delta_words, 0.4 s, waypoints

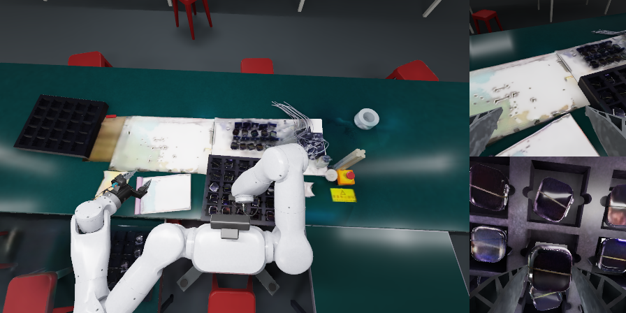R 56 1142 163, 0 100 1, -100 0 -4, 42. L -396 915 224, 35 59 73, 91 -3 -41, 83. Camera 1231, 1 94 33, 100 -1 0

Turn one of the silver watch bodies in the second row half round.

R left 1 down 1 near 3 tipaway 0 close 10
